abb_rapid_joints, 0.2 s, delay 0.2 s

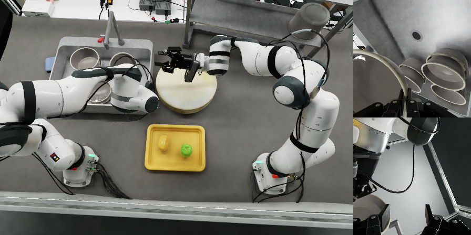R joints 21 30 19 -110 119 99 140, 418 104 380, -16 92 35, 36 -28 89, 60. L joints -43 -11 -17 -145 54 107 9, 359 299 253, 59 56 -58, -80 31 -51, 8. Camera -190 7 1220, 35 0 -94, 4 -100 1
T_ROB_R: MoveAbsJ [21.1,29.9,19.1,-109.5,118.6,98.8,140.5], vmax, fine, tool0;
T_ROB_R: g_MoveTo 59.9;
T_ROB_L: MoveAbsJ [-42.9,-10.9,-17.0,-144.6,53.5,107.2,8.6], vmax, fine, tool0;
T_ROB_L: g_MoveTo 8.1;

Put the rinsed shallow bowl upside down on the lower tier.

T_ROB_R: g_MoveTo 59.8;
T_ROB_L: MoveAbsJ [-45.2,-2.1,-21.9,-142.0,65.2,91.0,6.2], vmax, fine, tool0;
T_ROB_L: g_MoveTo 0.0;
